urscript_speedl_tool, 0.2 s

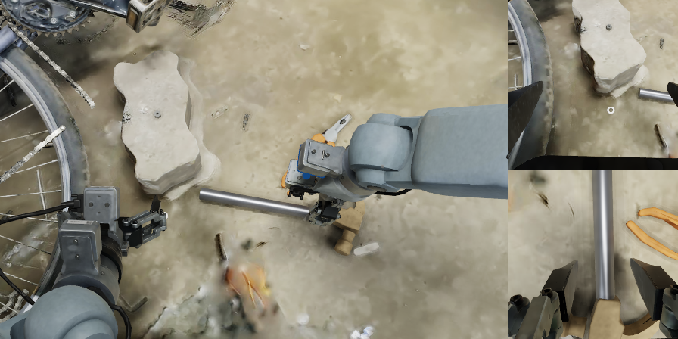R 95 1129 343, -25 97 5, 18 0 98, 48. L -193 958 308, 1 67 74, 100 0 -1, 101. Camera 1188, 0 94 34, 100 0 0

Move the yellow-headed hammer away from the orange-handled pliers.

speedl(in_tool([-0.007, 0.004, 0.035, 0.00, 0.00, 0.00]), a=5) # right
rq_move(134) # right
speedl(in_tool([0.000, 0.000, 0.000, 0.00, 0.00, 0.00]), a=5) # left
rq_move(1) # left
